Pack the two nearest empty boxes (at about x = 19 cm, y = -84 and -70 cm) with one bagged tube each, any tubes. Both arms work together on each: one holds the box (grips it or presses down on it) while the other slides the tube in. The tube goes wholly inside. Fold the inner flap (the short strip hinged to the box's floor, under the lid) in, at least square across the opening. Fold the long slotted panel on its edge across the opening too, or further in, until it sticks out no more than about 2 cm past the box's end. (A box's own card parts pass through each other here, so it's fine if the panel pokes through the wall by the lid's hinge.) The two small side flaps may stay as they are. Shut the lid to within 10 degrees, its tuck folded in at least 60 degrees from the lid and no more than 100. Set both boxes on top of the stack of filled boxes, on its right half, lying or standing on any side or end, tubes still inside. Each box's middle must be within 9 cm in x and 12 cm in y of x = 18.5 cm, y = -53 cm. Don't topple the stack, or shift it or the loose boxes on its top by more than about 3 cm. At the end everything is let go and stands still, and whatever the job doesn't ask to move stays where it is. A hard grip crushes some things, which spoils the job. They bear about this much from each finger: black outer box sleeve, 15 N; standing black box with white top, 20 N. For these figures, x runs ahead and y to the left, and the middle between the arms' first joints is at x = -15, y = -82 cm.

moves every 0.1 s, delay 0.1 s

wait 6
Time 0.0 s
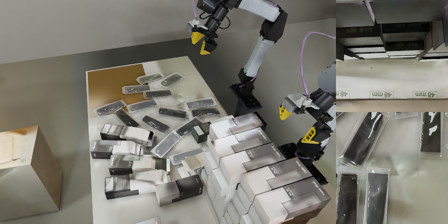C543 R535639503450586491473494596094 L591638375452587487474499596094

R488505503500501502478 L498502508500494500495
R475510506499502503478 L497503516501488499495
R458524513499504503488 L490505539501487501495
R446534518499505503500 L486505552501485502500
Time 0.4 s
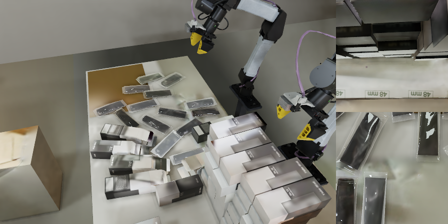C543 R532641505449586492475494597073 L590639380453587487474500596089

R441540520499505502500 L482507562502486503500
R439539519499505503500 L479508560502484503500
R439537519499504504500 L473515557502484503500
R441538519498505504500 L466523557502486502500
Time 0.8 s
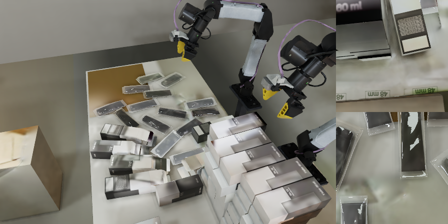C543 R515656512451587496483495598073 L585641406452587493480497598088

R452533516498504503500 L460531551502487503500
R462527512498503501500 L457537547503490504500
R478514505 L455542539503491505500
R489504501 L452547535502493505500
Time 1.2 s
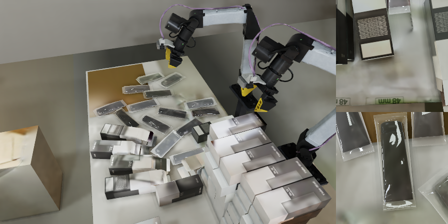C543 R502668518452588498487495599073 L573654424456589490474498597088

R494496499 L451552531501494505500
R496494499 L450553530501495505500
R498495499 L452554528501495505500
R498495499 L453554527500495504500
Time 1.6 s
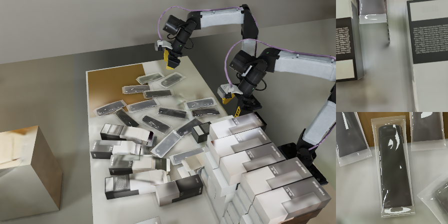C543 R500669518451587498487495599073 L560673434457590488470498595088

R498495499 L462546520499496502500
R499496499 L472538514498496501500
R499496500 L483519506498497502500
R499496500 L490505502499498503500
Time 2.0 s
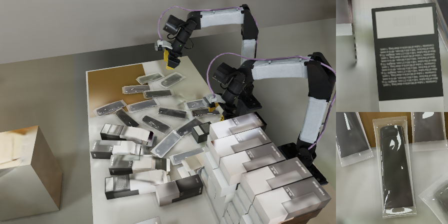C543 R500669518451587497487496599073 L550689441459590486468500595088

R499496500 L495498499499498503500
R499496500 L497498498498498502500
R499497500 L499498497498498501500
L499499496497498501500
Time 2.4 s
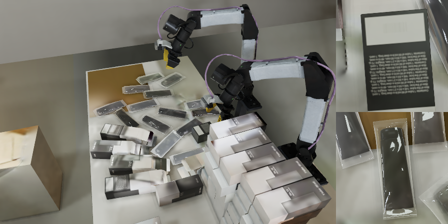C543 R500668518450587497487497599073 L548690442457590487467498594088

L500499496
L500499497
hold
hold
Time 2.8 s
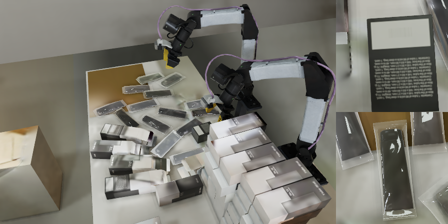C543 R500668518450587497488496599073 L548690441456589485466499594088

hold
hold
hold
hold
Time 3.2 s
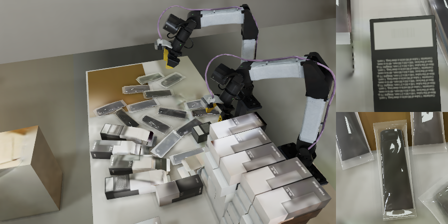C543 R500668518450587497488496599073 L548689441457589484465500594088

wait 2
R494507501500498506500 L492504501501500502495
R488514502500496512500 L484507501501499505495
R489534504499494516500 L474515500500498507495
R490548506499492519500 L467522498499497509500
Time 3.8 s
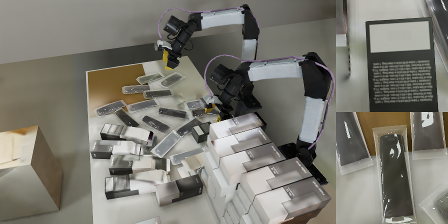C543 R499672518446584496487497599073 L547691442456588484465499594083

R492557507499492520500 L469527495498497508500
R492557507500492520500 L474528494498497507500
R490548505500493518500 L484526494499498504500
R489542503501495514500 L491525495
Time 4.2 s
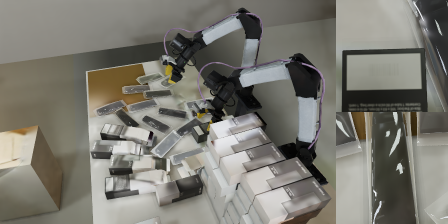C543 R502694521439579491483498599073 L539699443451585482462498593081

R489542501501496509500 L495524494
R495546499501497505500 L497524494
R499539499501498502500 L498526494
R501530499 L501533494
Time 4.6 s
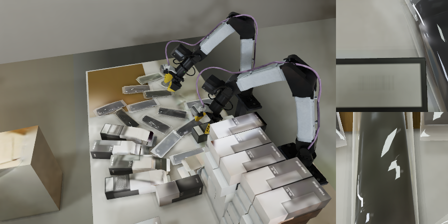C543 R501707522434575490481497598073 L537703442448583481462498592081

R501522500 L505537494500501496500
R502521499500498501500 L508540494500501494500
R505523499 L511540495500501492500
R507523498500498497500 L512540495500502490500
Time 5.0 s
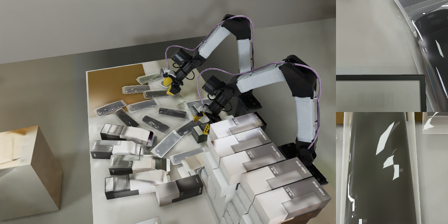C543 R500711522432573490481496598073 L535703442443579479461497592081

R508519498500499497500 L514540496501502489500
R508516498 L514540496502502489500
R508514498 L514540496502502489500
R509515498500499497500 L514540496502502489500
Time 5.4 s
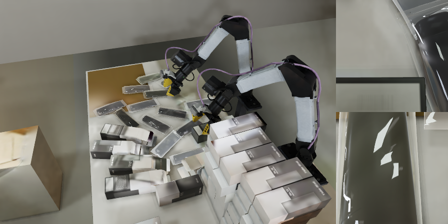C543 R499713522432573490481496598073 L534703442442579478461498592081

R509515498500499497500 L515540496502501489500
R509515498500499497500 L515540496502501489500
R508513498500499497500 L515540496502501489500
R504507499 L515540496502501488500
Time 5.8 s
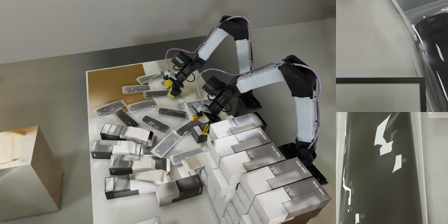C543 R501715521434574490481497598073 L534703441442578478461498592081

L515540496502501488500
L515540496502501488500
L515540496502501488500
L517519494502501487500
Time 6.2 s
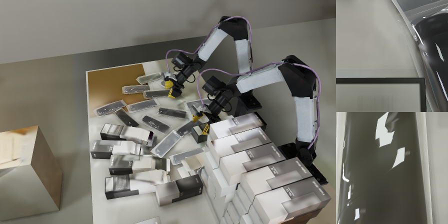C543 R501716521434574489480496598073 L534703441442578477461498592081

L520498492501501486500
L516494494502501487500
L512492497503501491500
L506495499504501496500
L501497499504500499500
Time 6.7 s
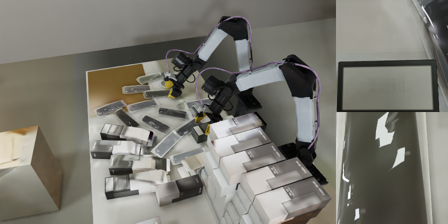C543 R501716521434574489480496598073 L537703441450584478462502593081

L500500499504500501500
L499504499504500501500
L499508498504500501500
L500511498503500501500
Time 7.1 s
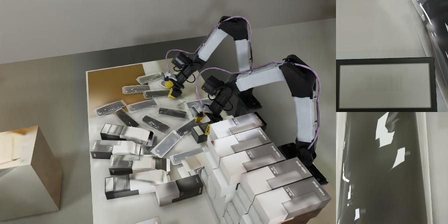C543 R501716521434574489480496598073 L537704441450584479462501593081

L500517498
L500521498
L501527497
L504530495501500497500
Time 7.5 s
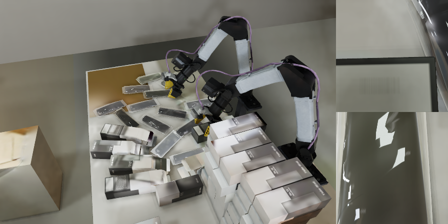C543 R501716521434574489480496598073 L537707441449583480462500593081

L503522496
L501513497
L500507497
L501506497
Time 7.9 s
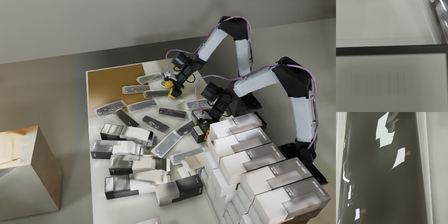C543 R501716521434574489480496598073 L538712441450584479462501593081

L502506497
L502506497
L502504498
L501502499
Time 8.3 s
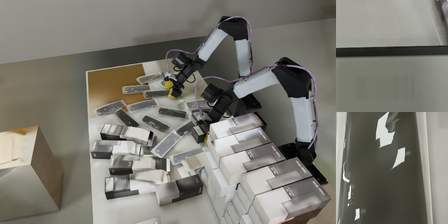C543 R501716521434574489480496598073 L538713440451585480462500592081

hold
hold
hold
hold
R500501500500500500470 L500499500500500500495
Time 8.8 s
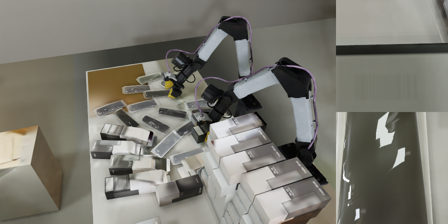C543 R501716521434574489480496598073 L538714440451585480462499593081

R501501500500500500470 L500499500500500500495
R501501500500500500485 L500499500500500500495
R501501500500500499494 L500499500500500500495
R501501500500500499494 L500499500500500500495
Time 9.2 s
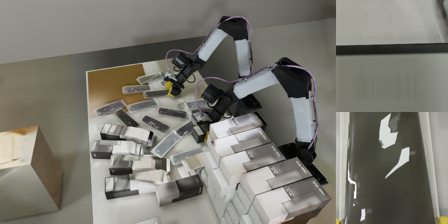C543 R501716521434574489480496598050 L538714440451585480462499593075

R501501500500500499494 L500499500500500500495
R501501500500500499504 L500499500500500500495
L500499500500500500495
L500499500500500500495
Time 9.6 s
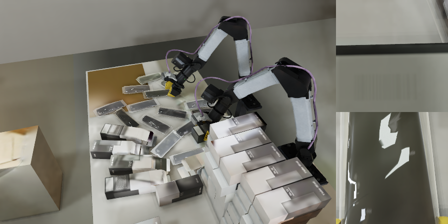C543 R501716521434574489480496598050 L538714440451585480462499593068

L500499500500500500495
L500499500500500500495
hold
hold
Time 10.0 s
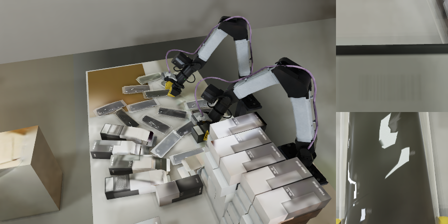C543 R501716521434574489480496598050 L538714440451585480462499593063

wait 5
R503494499500500498500 L502494499499500499495
R506488499499500496500 L504489497498500498508
R507470498500499497500 L503476498
R508454497500498498500 L502464499500499499500
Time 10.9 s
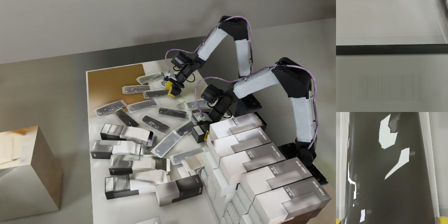C543 R502716521436576488479498598050 L539713440453586479462501593063

R509436492503492504500 L493452499505495503500
R503419489506486512500 L484446498509491506500
R507411481508478519500 L476450493513485508500
R513410475509473522500 L471457489517481508500
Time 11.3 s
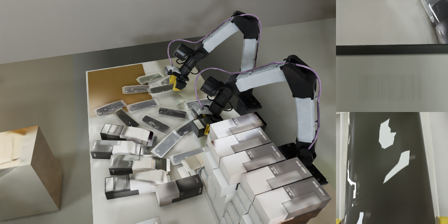C543 R508702519441579486473497596050 L536701439452586480458498591063

R519414469510469523500 L469462488518479508500
R522415466510467522500 L468463488519478509500
R522414464510466523500 L467463490520478509500
R523414465510466523500 L468467490520478508500
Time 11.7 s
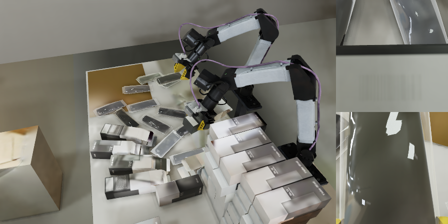C543 R516680512435572475450484585050 L526688434448584484442479579063

R526415464510467523500 L467471489519478507500
R529416464510467523500 L468476489519478506500
R530416464510467523500 L468478490519479506500
R531415465510468523500 L467477490519479506500
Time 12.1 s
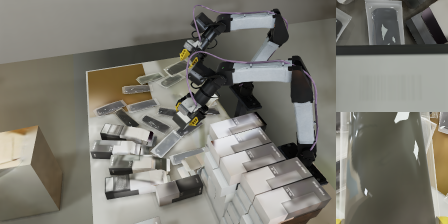C543 R522657503433564462431466564050 L515676429444582487429460559063

R524425470508473522500 L470479492516483506500
R518436476506479520500 L474483494513487505500
R512458484503486515500 L485494498508492503500
R507472489502491512500 L492501502505495501500
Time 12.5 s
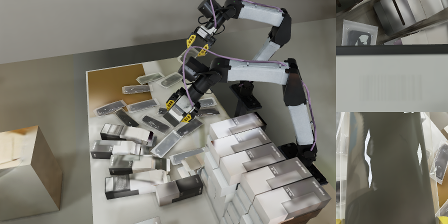C543 R528638496435558451424451543050 L505668425440579489425448540063

R503481492500495510500 L496505504503497500500
R501481493500496509500 L495504504
R499480494500497510500 L494504504
R499480494500497510500 L494503505
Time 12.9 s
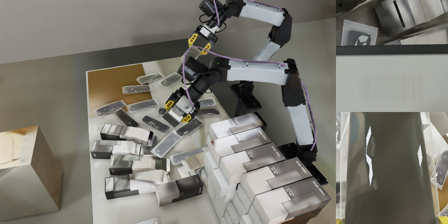C543 R529637495436558450423450540050 L505668425441580489423448537063

R499480495499497510500 L495501504
R498481497499498509500 L496499504
R498486498500499507500 L496497503
R497494500500500504500 L497497502
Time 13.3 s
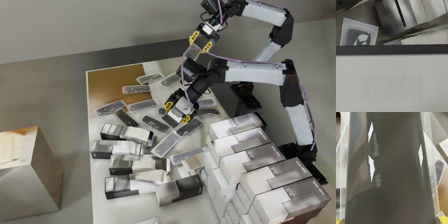C543 R530633494434554448425445538050 L504669425441580489422448536063

R498500501 L498498501
R499503501
R500504501
R500504501
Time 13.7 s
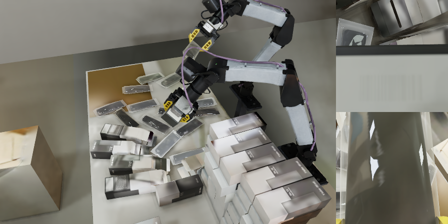C543 R529631494432551447427443538050 L504669426440579489423447535063

R500504501
R500504501
R500504501
R500504501
R500504501
R500503501
hold
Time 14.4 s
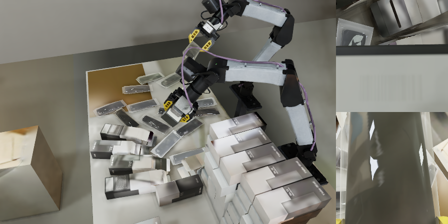C543 R529632494432552447427443538050 L504668426440579489423447535063

hold
hold
R515514508508507495500
R531528516515513491500
R543535519519517489500
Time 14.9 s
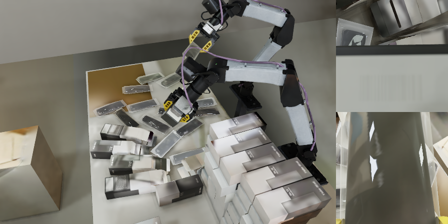C543 R530634494432554450427443538050 L504668426440579489423447535063

R548534519520518490500
R531530511516517492500
R515529503513515493500
R504527495510512495500
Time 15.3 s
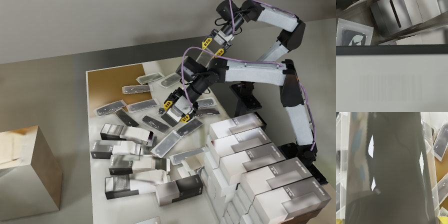C543 R545642495432565467427442536050 L504668426440579489423447535063

R499526492509510497500
R490525499506508500500
R481524507503506502500
R478518513501507504500
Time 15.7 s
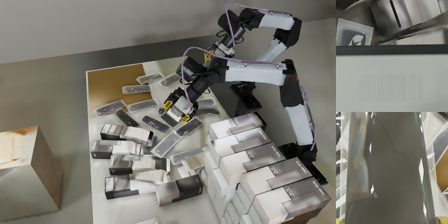C543 R547653491437573474423446533050 L504668426440579489423447535063

R479512511501505505500
R481504495501502504500
R482502484501501503500
R489491482502499501500
